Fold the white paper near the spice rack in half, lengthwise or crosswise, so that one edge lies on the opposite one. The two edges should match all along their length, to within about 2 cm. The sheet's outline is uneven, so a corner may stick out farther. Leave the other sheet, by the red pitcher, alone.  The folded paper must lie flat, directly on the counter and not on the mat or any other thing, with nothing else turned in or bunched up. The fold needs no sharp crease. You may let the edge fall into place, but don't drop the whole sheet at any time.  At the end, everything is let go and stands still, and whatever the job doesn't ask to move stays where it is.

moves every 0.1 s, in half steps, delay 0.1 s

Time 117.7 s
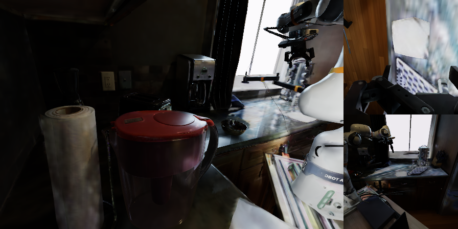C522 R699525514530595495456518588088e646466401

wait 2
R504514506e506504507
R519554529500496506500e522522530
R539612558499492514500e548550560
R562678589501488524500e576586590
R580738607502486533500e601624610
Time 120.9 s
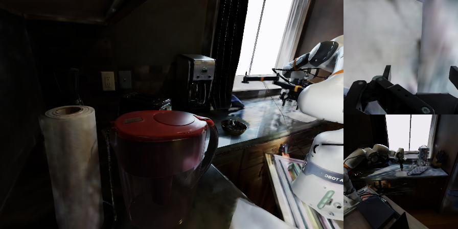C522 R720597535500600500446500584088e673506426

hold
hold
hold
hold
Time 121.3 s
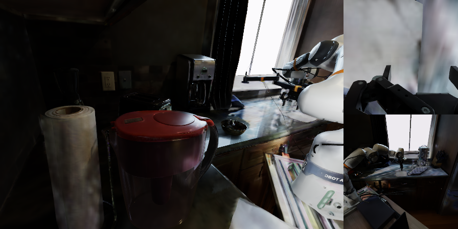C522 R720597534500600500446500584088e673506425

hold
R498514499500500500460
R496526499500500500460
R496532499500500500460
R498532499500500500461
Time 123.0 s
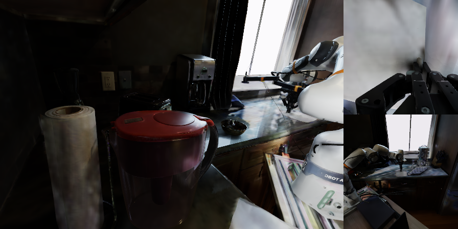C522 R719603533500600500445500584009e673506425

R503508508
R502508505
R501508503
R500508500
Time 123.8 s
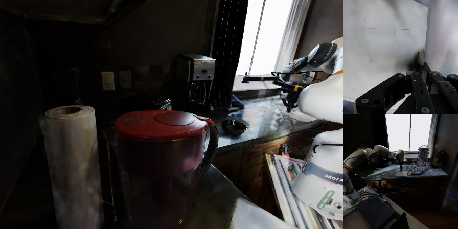C522 R720603534500600500446500584009e673508426

R484456492515500510491
R473446487526500517491
R458440477536498523491
R446436462541496527491
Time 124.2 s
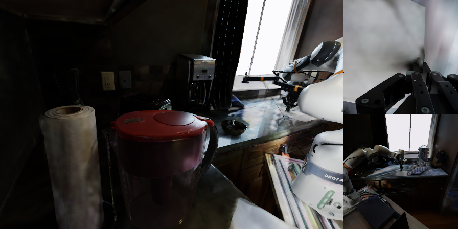C522 R719601537495600509448490585009e675506423

R445436448542494529491
R444440439543494528491
R460446433543494528491
R473454431544496526491
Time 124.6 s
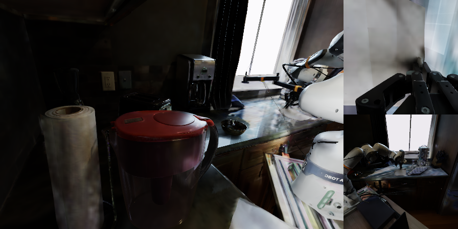C522 R715595537480593532452462579009e682497413

R479466438530496516491
R482476448517496507491
R476482463507496498491
R469480475503494497491
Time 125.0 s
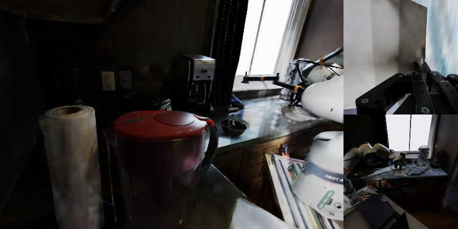C522 R715592532470584546457445572009e688493402

R469480479502494494491
R477480476500496494491
R483484472498496495491
R485490473
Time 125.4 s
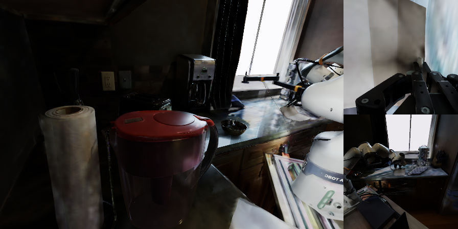C522 R713590532470583547456444570009e687491401

R485498477
R487504484
R490508494
R496506500
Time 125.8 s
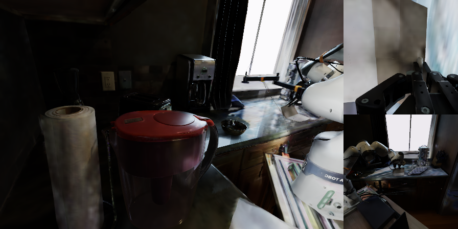C522 R711589528471584545454446571009e686488399

R500504504
R503500508
R505500509
R505500509
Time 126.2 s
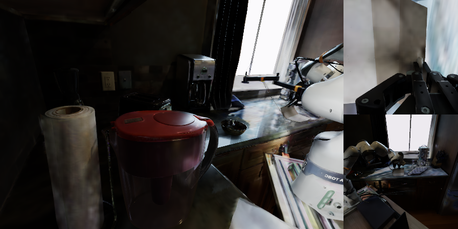C522 R711589528471584545454446571009e685487399

R505500509
R505500509
R503500508
R502502505
R500504504
R500504504
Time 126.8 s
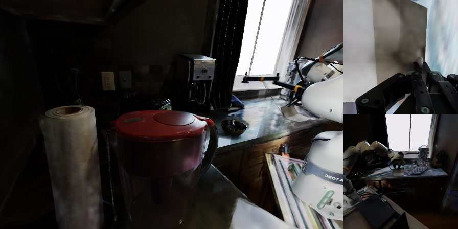C522 R712589529471584545454446571009e686488399

R500504504
R499504504
hold
hold
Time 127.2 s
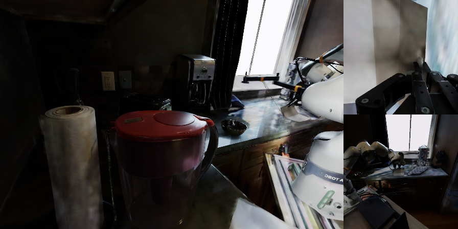C522 R712589529470584546455446571009e686488399

hold
hold
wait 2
R506494490514500508491
R512486481528500517491
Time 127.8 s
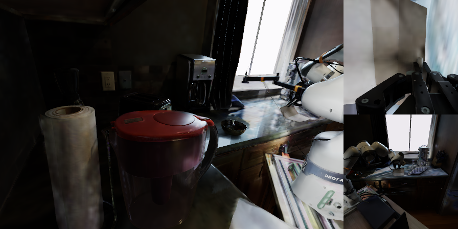C522 R711589530470584546455445570009e687489399

R518482471541502527491
R521482463548502530491
R522484459552502531491
R517484462552504531491e577562397
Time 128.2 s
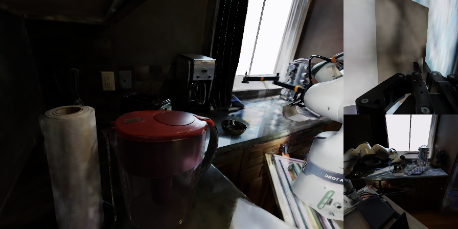C522 R715587525459569560463427557009e695493389

R515484467552504531491e568568404
R514484469552504531491
R513484467548502530491
R513484462547502529491e525536454
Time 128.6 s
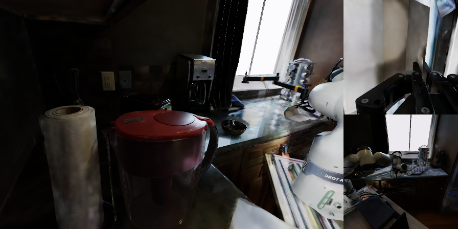C522 R719587519451545575476411538009e704502377

R519488456540502524491
R526494455533500519491
R521494469522500511491
R519500473514500508491e496492505
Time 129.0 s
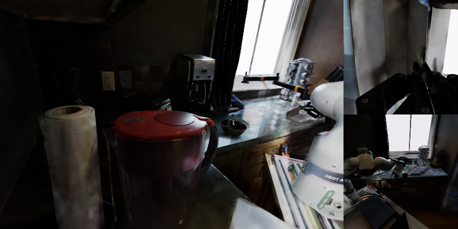C522 R722587512447525581487403521009e707506372

R515504478510500506491e494488510
R513508477507500505491
R510506480
R508504484
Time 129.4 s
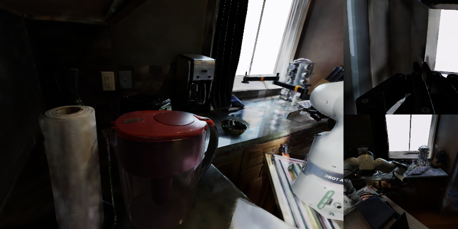C522 R725589509447518583490402516009e708508372

R506502485e483466528
R506504485e478462534
R504508484
R504506484495500496491
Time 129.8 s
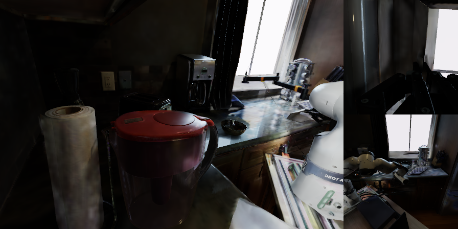C522 R726590507447516583491401514009e707507373

R503500486
R501498486e479462526
R501496487e479464526
R497496490
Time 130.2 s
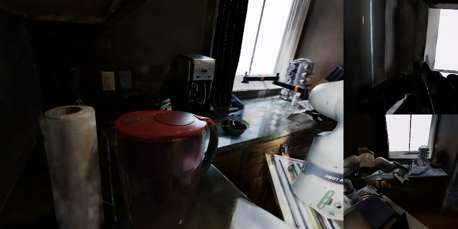C522 R727592506447516583491401514009e706506376

R495492496494500498491
R493492495
R495494491
R495496491
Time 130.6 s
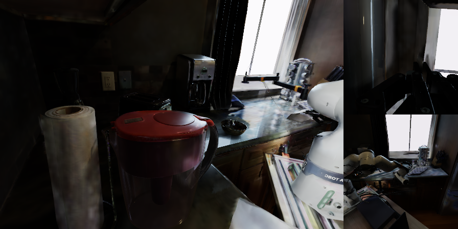C522 R728591506447517583490402514009e705504378

R493498491
R492500493
R491502494
R494502498
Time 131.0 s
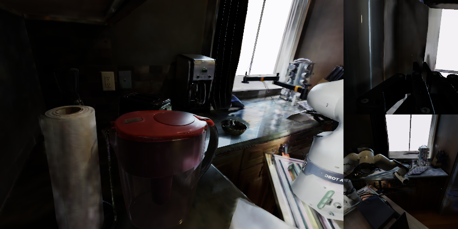C522 R727591505447519583489402516009e704502378

hold
hold
hold
hold
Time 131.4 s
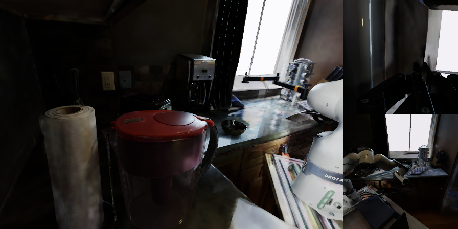C522 R726591505447519583490402516009e704502378

hold
hold
hold
hold
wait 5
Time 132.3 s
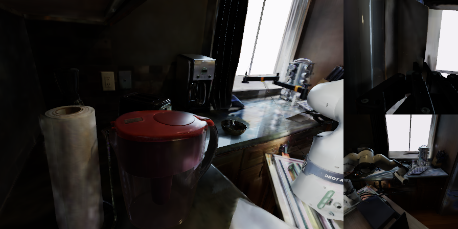C522 R727591505447519583490402516009e704502378

hold
hold
hold
R501500503500500500516
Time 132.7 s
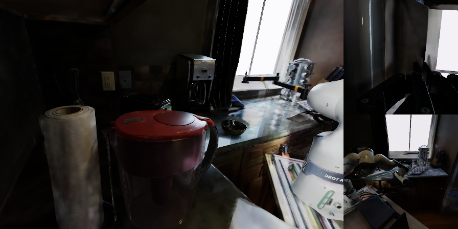C522 R727591505447519583490402516009e704502378

R501500503500500500516
R502502501500500500516
R502502501500500500507
hold
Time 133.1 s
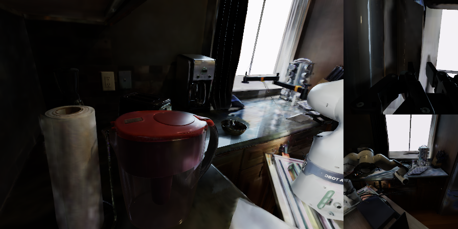C522 R727591505447519583490402516025e704502378

hold
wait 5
R516496476499498497507
R532488450495498496507
R530488452495498496505e482468502
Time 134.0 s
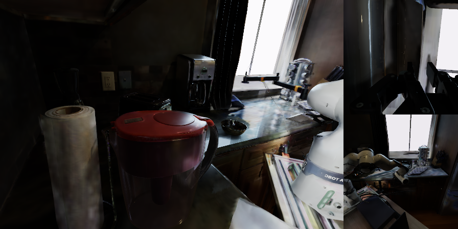C522 R728591505448519583490402516029e704501378

R526460446485498490505e454424512
R515434446472496483505
R502400462462496476507
R488378471453496471500
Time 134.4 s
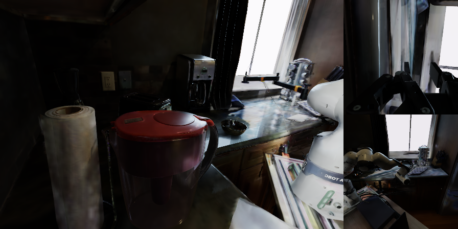C522 R735588499449525583487403521037e701496377

R473374475447496466500e350342542
R470382473443496465500e345356540
R470388471444498463500
R472390472446500464500
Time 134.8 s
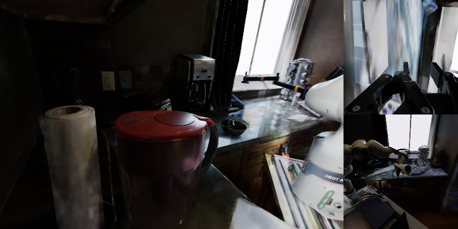C522 R734570499452548573474412541039e686479382

R478398470450502468500
R480408469456502470500
R486442469469502479500
R491470473481502488500
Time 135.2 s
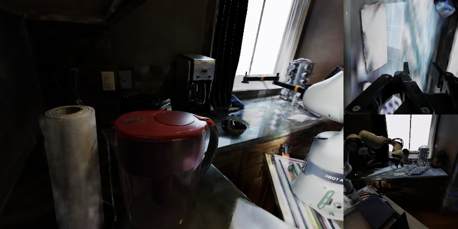C522 R732554499461570560462429559039e672469384

R497494475490502494500
R499510474493500497500
R498512478494500498500
R495508481494498498500
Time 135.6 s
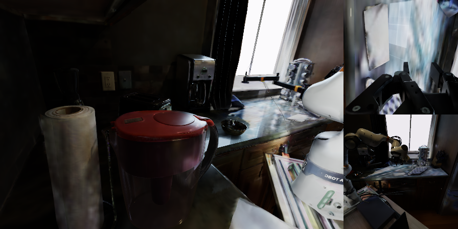C522 R732551497464574557460433562039e668467384

R492502486
R491498490
R492494493
R494494493
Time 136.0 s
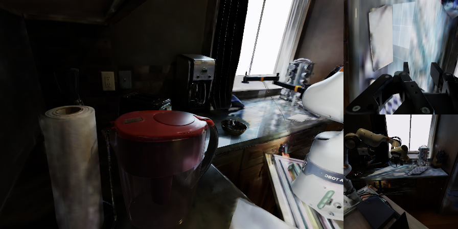C522 R731552496464575556460434563039e668466384

R496496494
R497498497
hold
hold
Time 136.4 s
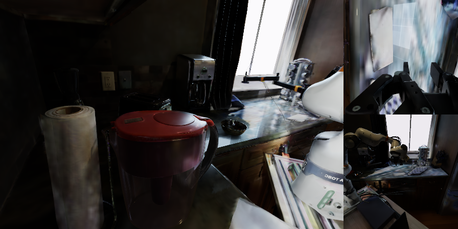C522 R731551495465576555459435564039e667466384

hold
hold
hold
hold
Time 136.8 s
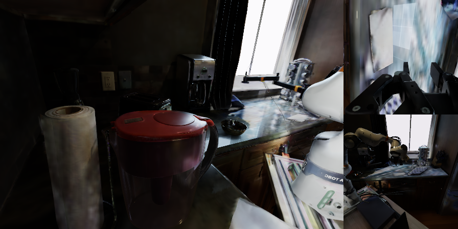C522 R731551495464576555459435564039e666466384

hold
hold
hold
hold
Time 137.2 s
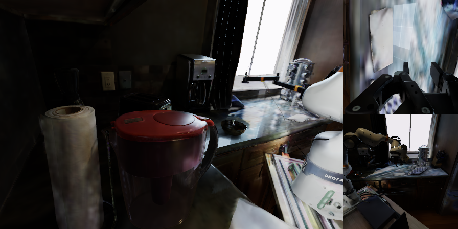C522 R731551495464576555459435564039e666466384

hold
hold
hold
hold
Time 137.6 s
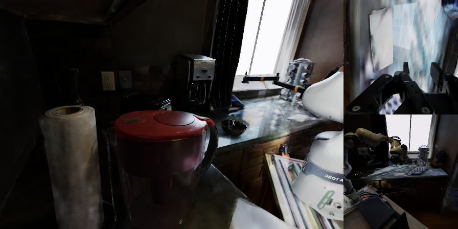C522 R731551495464576555459435564039e666466384

done
